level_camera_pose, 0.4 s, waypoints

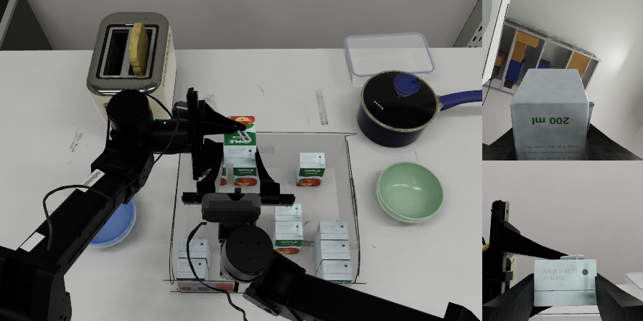R -10 628 373, 3 -12 99, 100 -1 -3, 50. L -8 638 411, 100 1 -2, 1 -93 37, 35. Camera 898, -1 87 50, 100 1 0
R497657343503488599600499497050 L498659353600501498501407537035

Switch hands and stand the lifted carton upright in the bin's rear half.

R505662350504507600600496496039 L486659353600501498502407536074
